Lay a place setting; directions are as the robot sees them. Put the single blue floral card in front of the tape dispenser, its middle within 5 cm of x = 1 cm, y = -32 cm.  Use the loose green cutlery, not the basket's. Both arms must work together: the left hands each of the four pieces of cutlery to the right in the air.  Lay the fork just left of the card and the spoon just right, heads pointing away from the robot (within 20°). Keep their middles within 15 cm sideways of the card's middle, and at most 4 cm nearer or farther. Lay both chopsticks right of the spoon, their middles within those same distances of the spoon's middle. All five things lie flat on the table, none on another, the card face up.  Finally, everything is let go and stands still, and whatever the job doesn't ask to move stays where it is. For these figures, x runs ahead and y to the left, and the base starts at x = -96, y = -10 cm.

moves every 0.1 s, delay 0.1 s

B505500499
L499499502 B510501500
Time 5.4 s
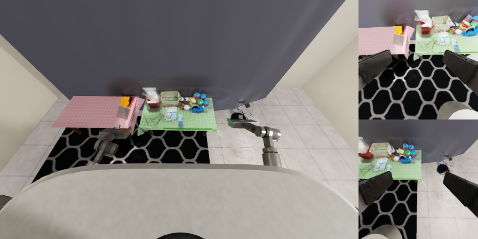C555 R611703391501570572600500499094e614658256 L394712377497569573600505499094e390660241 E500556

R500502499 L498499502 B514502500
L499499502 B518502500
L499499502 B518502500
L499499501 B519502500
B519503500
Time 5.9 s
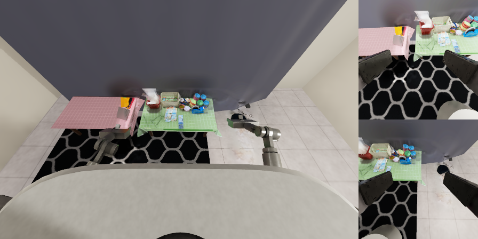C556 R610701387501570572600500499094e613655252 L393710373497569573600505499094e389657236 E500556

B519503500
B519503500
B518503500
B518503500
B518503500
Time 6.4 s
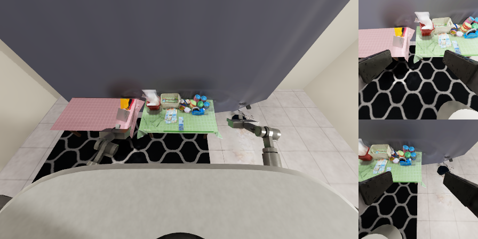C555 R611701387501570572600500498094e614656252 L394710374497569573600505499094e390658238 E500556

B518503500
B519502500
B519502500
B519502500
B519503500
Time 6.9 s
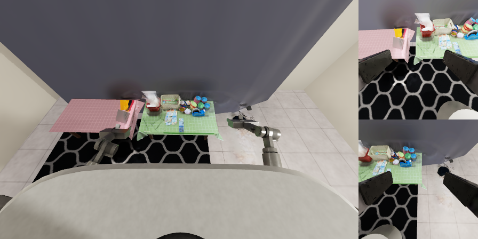C556 R606702388501570572600500499094e609656253 L389711375497569573600505499094e385658238 E500556

B519503500
B518503500
B518503500
B518503500
B519503500
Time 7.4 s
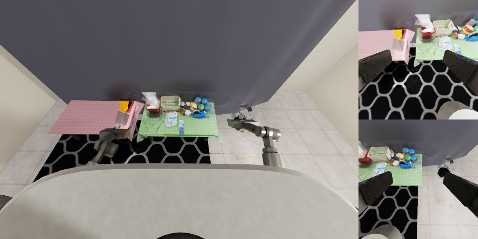C556 R607701386500570572600500499094e611655250 L390710370497569573600505500094e387657234 E500556

B519503500
B519503500
B519503500
B519502500
B519502500
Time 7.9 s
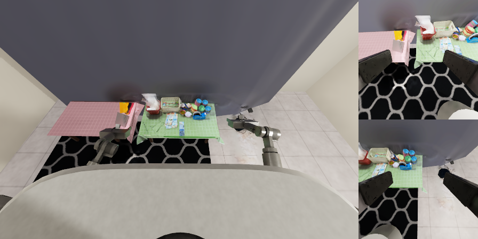C555 R608698388501570572600500499094e611652253 L391707374497569573600505499094e387654238 E500556

B518502500
B518503500
B518503500
B519503500
B519503500
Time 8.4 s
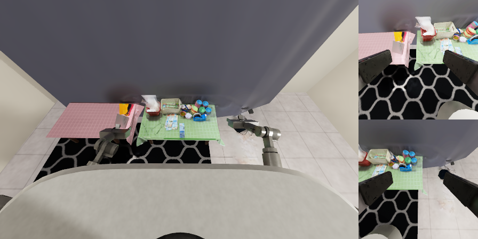C555 R609699387502570572600500498094e611654252 L392709375498569573600505498094e387656239 E500556

B519503500
B519503500
B518503500
B518503500
B518503500
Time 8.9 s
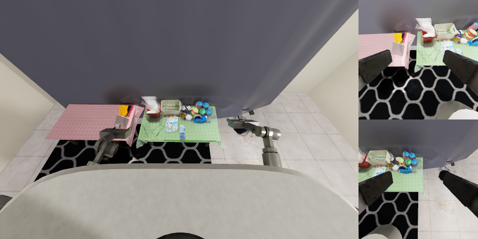C556 R612702386501570572600500499094e615656251 L395711373497569573600505499094e391659236 E500556

B519502500
B519502500
B519502500
B519503500
B519503500
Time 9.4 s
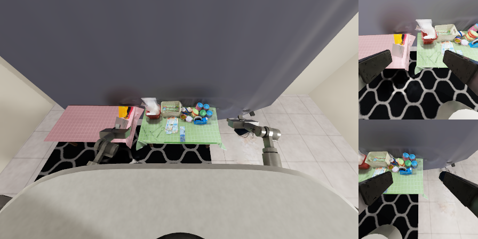C556 R610699386501570572600500499094e613653251 L393708372497569573600505499094e389655236 E500556

B518503500
B518503500
B518503500
B519503500
B519503500
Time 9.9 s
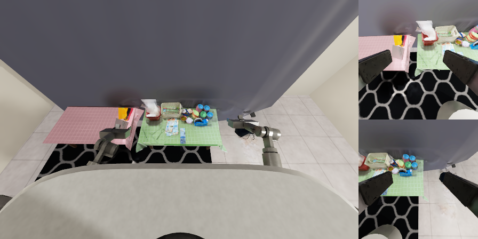C556 R608701388501570572600500498094e610655253 L391710375497569573600505499094e387657238 E500556

B519503500
B519503500
B518502500
B518502500
B518502500
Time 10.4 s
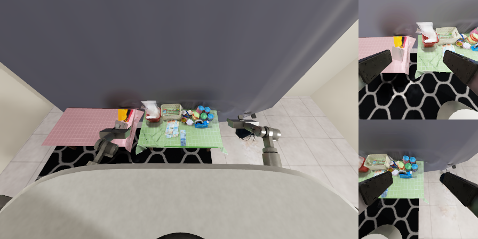C555 R608697392501570572600500498094e610651257 L391706380498569573600505498094e386653243 E500556

B519503500
B519503500
B519503500
B519503500
B519503500
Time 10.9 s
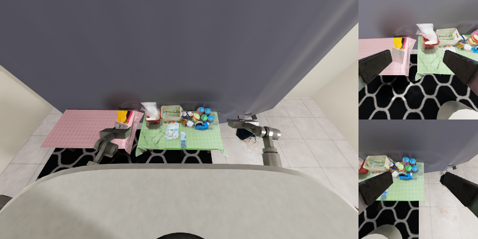C556 R607700388501570572600500499094e610655253 L390709375497569573600505499094e386657238 E500556

B518503500
B518503500
B518503500
B519503500
B519502500
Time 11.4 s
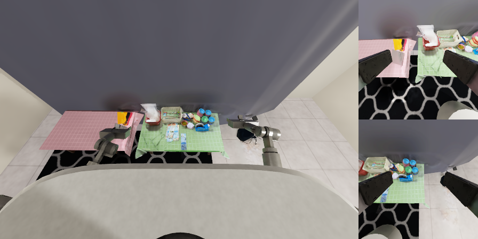C556 R612704386501570572600500498094e614659251 L395713373497569573600505499094e390661237 E500556

B519502500
B519502500
B519503500
B518503500
B518503500
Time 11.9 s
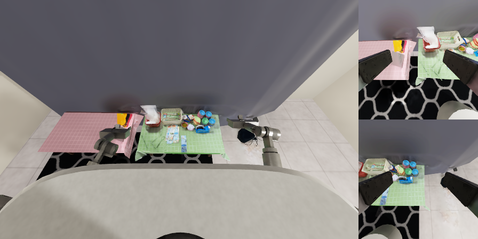C556 R611700386501570572600500499094e614655251 L394709373497569573600505499094e390657236 E500556

B518503500
B519503500
B519503500
B519503500
B519503500
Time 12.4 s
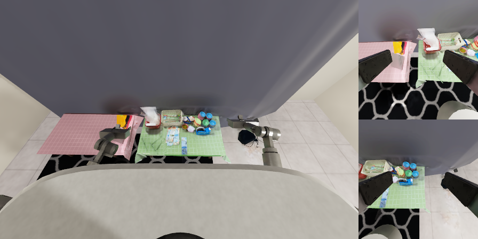C556 R610701388501570572600500499094e612655252 L392710374497569573600505499094e388657238 E500556

B519503500
B518503500
B518502500
B518502500
B519502500
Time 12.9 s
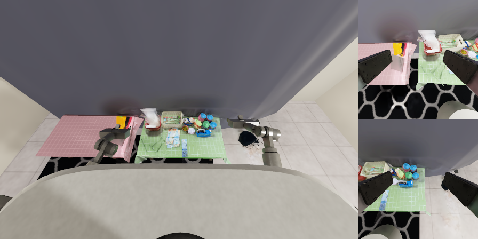C555 R609701388501570572600500499094e612655253 L392710374497569573600505499094e389657237 E500556

B519503500
B519503500
B519503500
B518503500
B518503500
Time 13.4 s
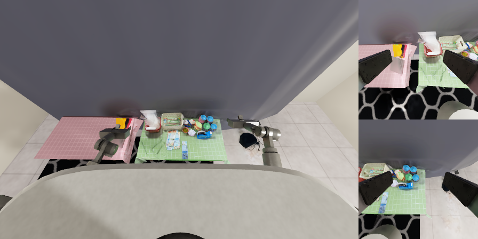C555 R608700389501570572600500499094e611655254 L391709374497569573600505500094e388657237 E500556

B518503500
B519503500
B519503500
B519502500
B519502500
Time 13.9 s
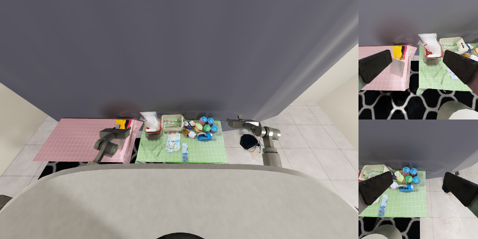C555 R608698390501570572600500499094e611653255 L391707376497569573600505499094e387655240 E500556

B519502500
B519503500
B518503500
B518503500
B518503500
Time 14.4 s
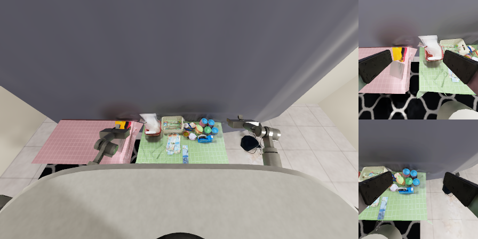C555 R606698386502570572600500498094e607652251 L388707375498569573600505498094e383655239 E500556

B519503500
B519503500
B519503500
B519503500
B518503500
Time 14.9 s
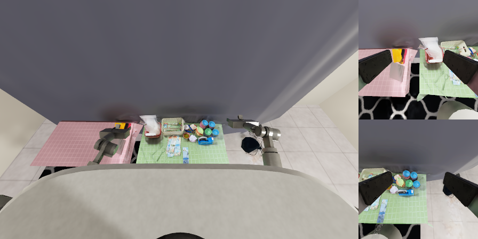C555 R606699388500570572600500500094e610654253 L389709373496569573600505500094e386656236 E500556

B518503500
B518502500
B519502500
B519502500
B519503500
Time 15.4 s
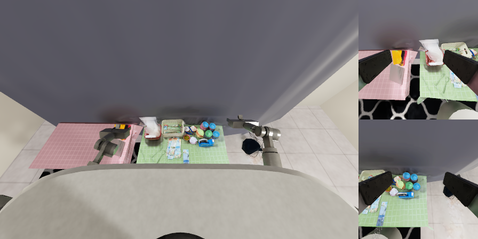C555 R608700392501570572600500499094e611655256 L391709377497569573600505500094e388657240 E500556

B519503500
B519503500
B519503500
B518503500
B518503500
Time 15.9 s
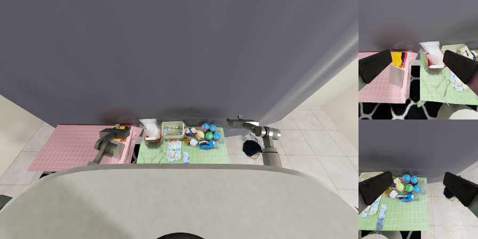C556 R611700388501570572600500499094e614654252 L394709374497569573600505499094e390656237 E500556

B518503500
B514502500
B509501500
hold
hold
